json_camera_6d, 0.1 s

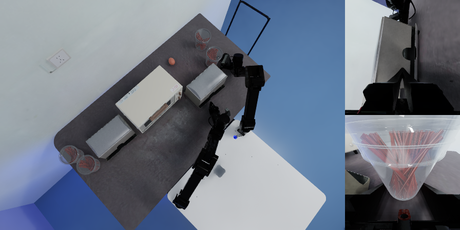R 293 -378 1451, -84 -32 45, 46 -85 25, 86. L 247 -75 1291, -18 -83 52, 28 47 84, 0. Camera 1314, 0 -26 -96
{"right": {"position": [0.293, -0.378, 1.451], "rotation": [-0.301, -0.413, -0.859, 0.459, -0.853, 0.249], "gripper": 0.086}, "left": {"position": [0.247, -0.075, 1.291], "rotation": [0.943, -0.297, -0.151, 0.282, 0.468, 0.838], "gripper": 0.000}}

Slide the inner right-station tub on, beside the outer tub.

{"right": {"position": [0.284, -0.390, 1.458], "rotation": [-0.302, -0.422, -0.855, 0.488, -0.839, 0.241], "gripper": 0.075}, "left": {"position": [0.247, -0.075, 1.291], "rotation": [0.942, -0.298, -0.152, 0.283, 0.466, 0.838], "gripper": 0.000}}
